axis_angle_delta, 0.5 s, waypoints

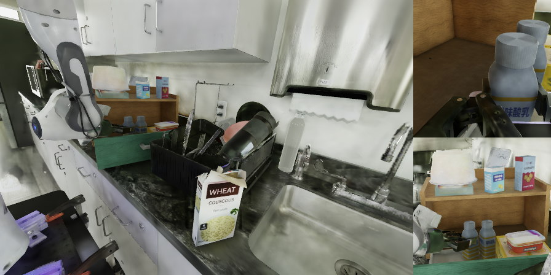R 476 303 96, 95 23 -21, 23 -97 1, 47. Camera 91 -488 352, 75 58 -32, 63 -77 9

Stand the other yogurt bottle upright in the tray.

position: -0.2 -0.1 0.2; rotation: 0.91 0.35 -0.23 0.3; gripper: 8.6
